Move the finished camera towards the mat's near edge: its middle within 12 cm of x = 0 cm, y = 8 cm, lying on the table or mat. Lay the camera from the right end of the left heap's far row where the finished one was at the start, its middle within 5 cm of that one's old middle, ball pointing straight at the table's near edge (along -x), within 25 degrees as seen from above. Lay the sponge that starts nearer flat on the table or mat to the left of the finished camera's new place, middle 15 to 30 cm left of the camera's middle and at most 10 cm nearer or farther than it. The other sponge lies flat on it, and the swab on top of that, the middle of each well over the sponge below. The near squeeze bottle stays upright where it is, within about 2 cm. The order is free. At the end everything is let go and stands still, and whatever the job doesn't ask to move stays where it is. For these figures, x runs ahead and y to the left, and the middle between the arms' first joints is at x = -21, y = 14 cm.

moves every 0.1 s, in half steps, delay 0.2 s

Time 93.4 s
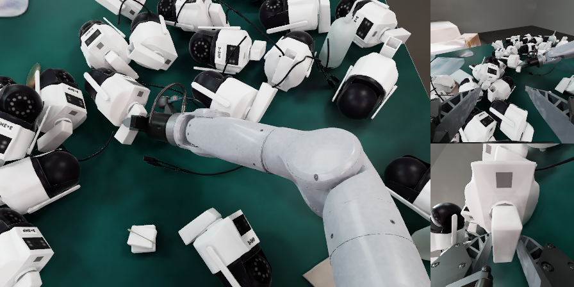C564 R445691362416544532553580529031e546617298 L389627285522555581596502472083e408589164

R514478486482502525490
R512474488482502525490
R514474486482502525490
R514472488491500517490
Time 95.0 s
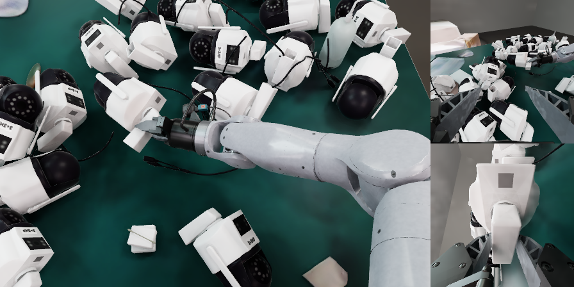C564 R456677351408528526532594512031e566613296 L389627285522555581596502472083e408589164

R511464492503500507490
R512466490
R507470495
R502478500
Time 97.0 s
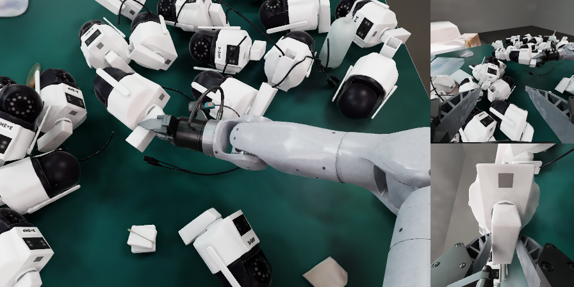C564 R460668347407525526529594515031e575608294 L389627285522555581596502472083e408589164

R545428483535482481490e558446479
R554418478544480479490e568440469
R559410475550482478490e572438457
R563404474556484477490e573438447
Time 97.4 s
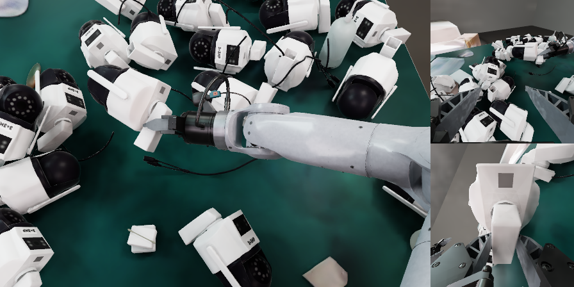C564 R467655341407532518537582544031e585599290 L389627285522555581596502472083e408589164

R563400474561486475490e571444437
R560400477563490476490e566452430
R556402479562492480490e559462426
R548408479559496483490e550472427
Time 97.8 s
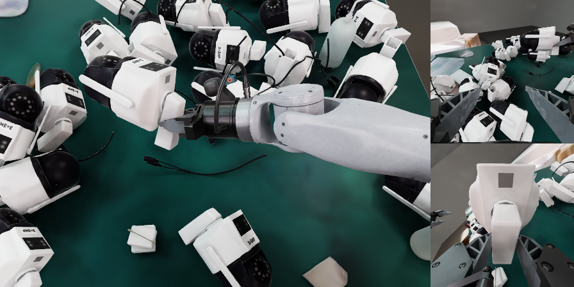C564 R479637334411541523541547578031e598588279 L389627285522555581596502472083e408589164

R541418482553500484490e542482432
R533430483545502487490e532490440
R526446490534502491490e524496453
R517466497521502497490e515498472
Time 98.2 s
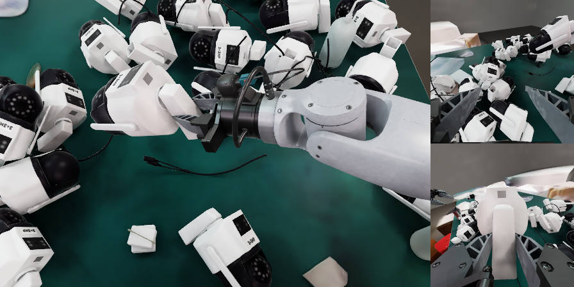C564 R486621329415540535542509591031e607584268 L389627285522555581596502472083e408589164

R510484504510504500490e506500487
R505496505
R503500505
R503502505
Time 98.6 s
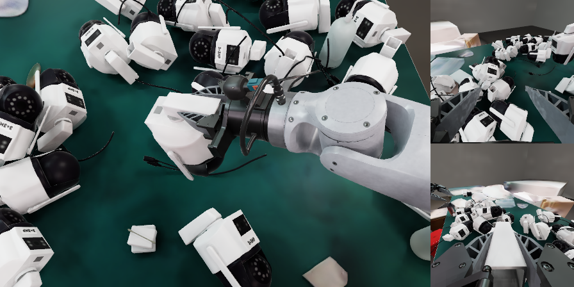C564 R488616328416538539542499591031e609583263 L389627285522555581596502472083e408589164

R503502505
R504502503
hold
hold
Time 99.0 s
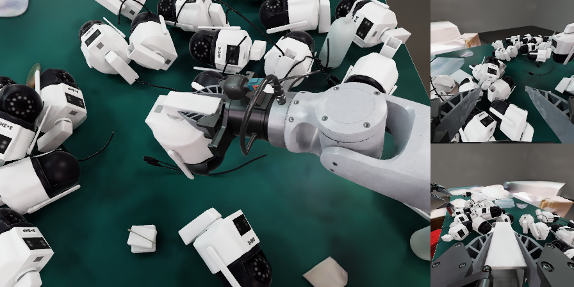C564 R488616329416538540543499591031e609583263 L389627285522555581596502472083e408589164

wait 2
R503502507498502500490e500500502
R511510520492510499490e499500504
R524520538486520498490e497498506
R536532552483530495490e497498508
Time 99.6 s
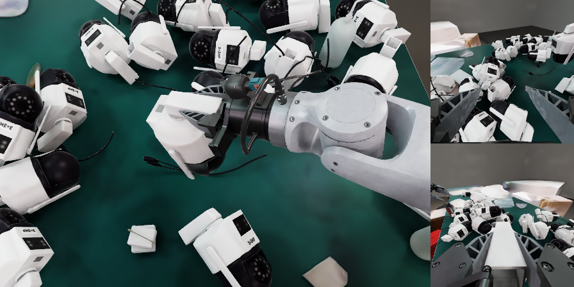C564 R489617330417538541545501590031e609583263 L389627285522555581596502472083e408589164

R551546561477536492490e497498508
R563558559471540489490e494496509
R578572553466544486490e494496511
R586578542464544482490e494496511
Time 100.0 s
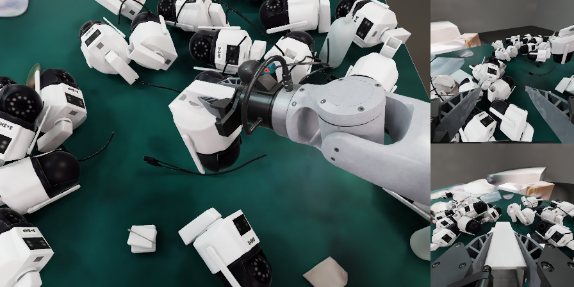C564 R498625341430549552565511575031e608583264 L389627285522555581596502472083e408589164

R593582527463544478490e494496513
R595582512461540475490e494496513
R594580495462536473490e494496513
R590572480464532474490e494496513
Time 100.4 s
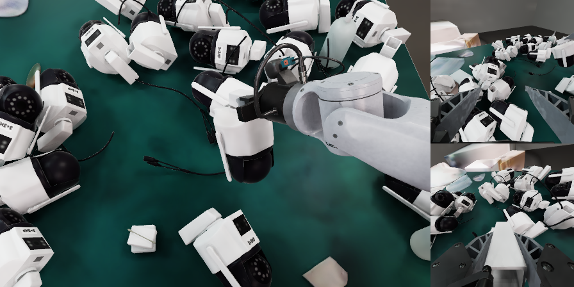C564 R520645348461575553589517541031e607582266 L389627285522555581596502472083e408589164

R582560469464524474490e494496511
R575548466467518476490e494496511
R562536468473516479490e494496509
R550526470477512482490e494496509
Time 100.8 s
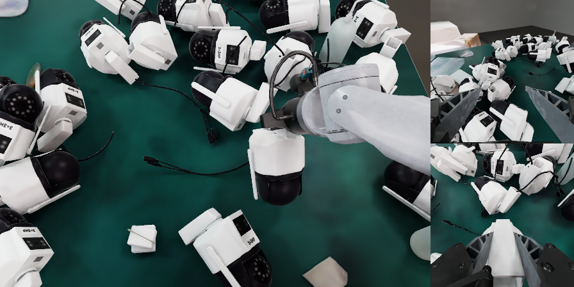C564 R536657343483591538597509521031e606582268 L389627285522555581596502472083e408589164

R534516477482506487490e495498507
R518508489491502492490e497498506
R505504497e498498502
hold
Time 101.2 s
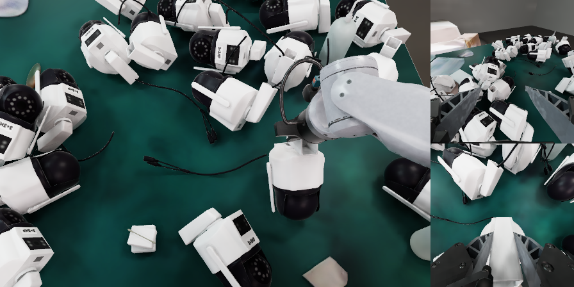C564 R546662337497597525599500512031e605581269 L389627285522555581596502472083e408589164

hold
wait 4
R501510506
R500520512
R500526512
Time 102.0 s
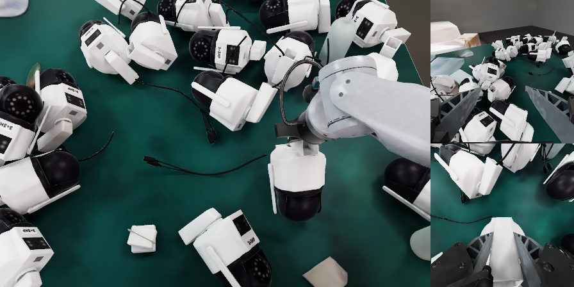C564 R546663337497597525599500512031e605581270 L389627285522555581596502472083e408589164

R497524516
R497522518
R497522520
R497524520
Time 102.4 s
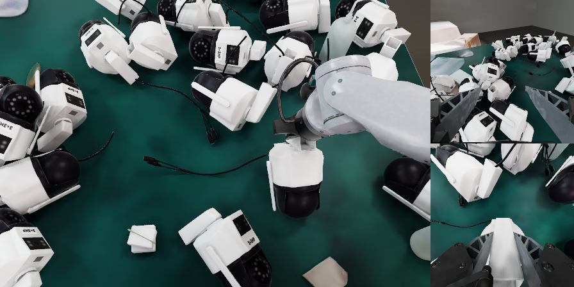C564 R546666341497597525599500512031e603582273 L389627285522555581596502472083e408589164

R499522520
R499522520
R499518518
R499520518
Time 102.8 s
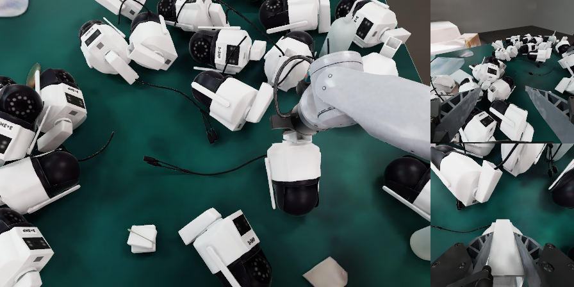C564 R545670346497597525599500512031e600582277 L389627285522555581596502472083e408589164

R499520520
R499522520
R497520518
R497518516
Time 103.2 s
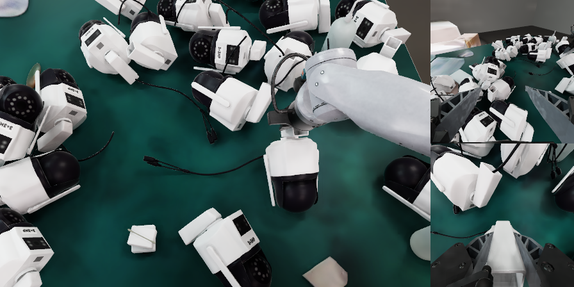C564 R545673350497597525599500512031e598583280 L389627285522555581596502472083e408589164

R500518514
R500516512
R500514510
R501510506
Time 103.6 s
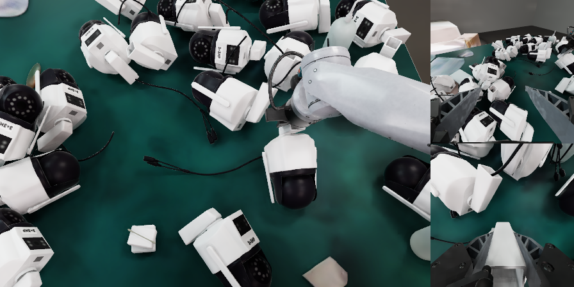C564 R544676353497597524599500512031e595584283 L389627285522555581596502472083e408589164

R501510506
R501512508
R501512508
R499512506
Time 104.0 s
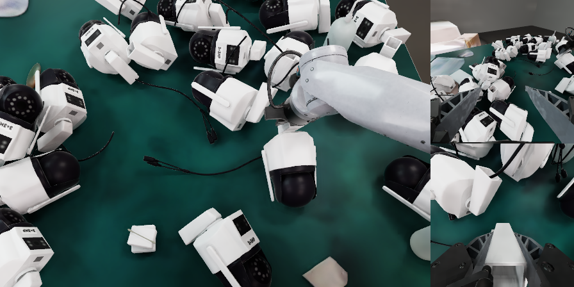C564 R544677355497597525599500512031e594584284 L389627285522555581596502472083e408589164

R499510504
R499510504
R501510504
R502510502
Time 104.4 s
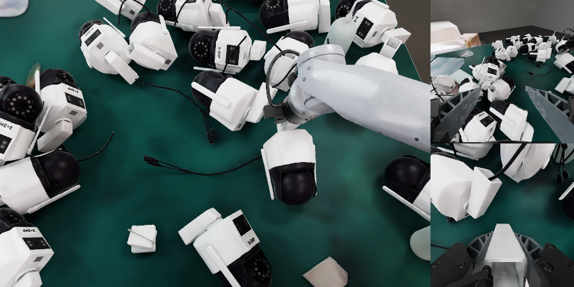C564 R544679357497597525599500512031e593585286 L389627285522555581596502472083e408589164

R500508502
R500508502
R500508502
R501510504
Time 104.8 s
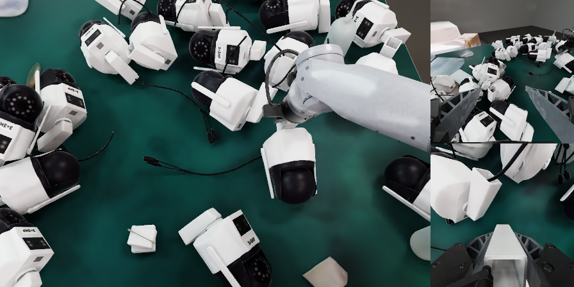C564 R544680358497597525599500512031e592585286 L389627285522555581596502472083e408589164

R501510504
R499508504
R499508504
R499508504
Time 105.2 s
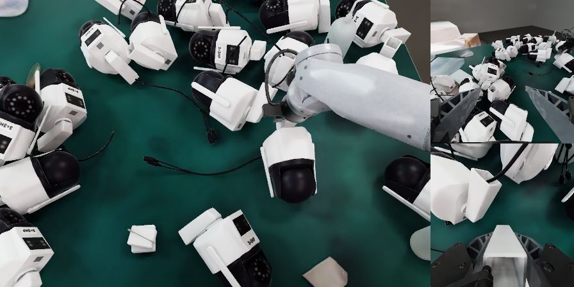C564 R544681359497597524599500512031e591586287 L389627285522555581596502472083e408589164

R500508502
R502506500
R502504500
R502504500
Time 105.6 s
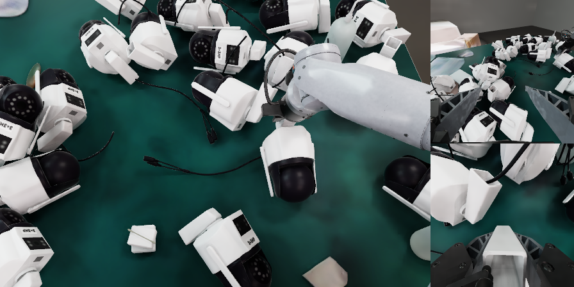C564 R543681359497597524599500512031e591586288 L389627285522555581596502472083e408589164

R502504500
R502504498
hold
R500502498498500500527
R500502498498500500527
R500502498500500500522
R500500498500500500505
R500488498
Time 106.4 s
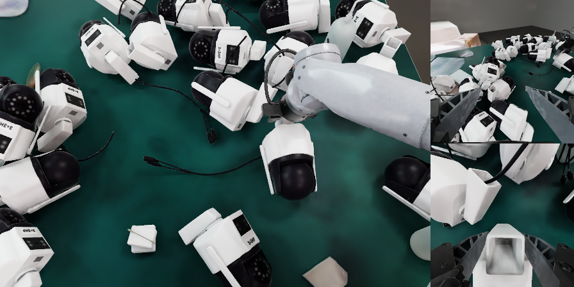C564 R544682360497597524599500512056e591586288 L389627285522555581596502472083e408589164

R500476500
R500466502
R499464504
R499466504
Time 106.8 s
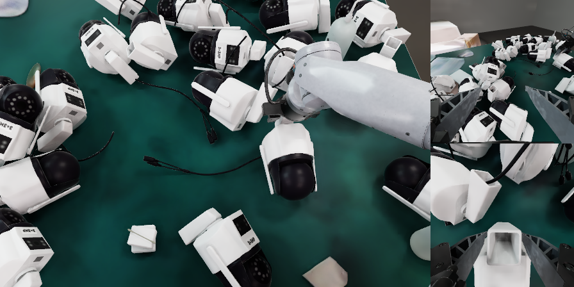C564 R544679359497597524599500512057e591585287 L389627285522555581596502472083e408589164

R499466504
R500470502
R500470502
R500468502
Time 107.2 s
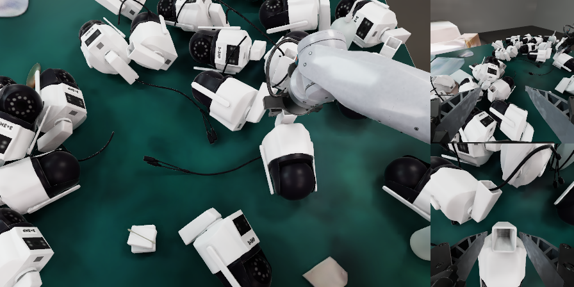C564 R544673359497597524599500512057e592583286 L389627285522555581596502472083e408589164

R499466504
R501466504
R502466502e501474496
R500466502e501474496
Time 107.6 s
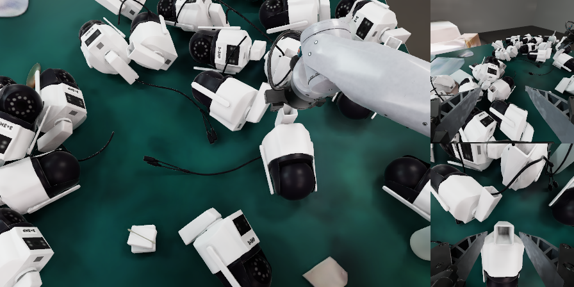C564 R544668359497597524599500512057e593581286 L389627285522555581596502472083e408589164

R499468504
R497480504
R498492502
hold
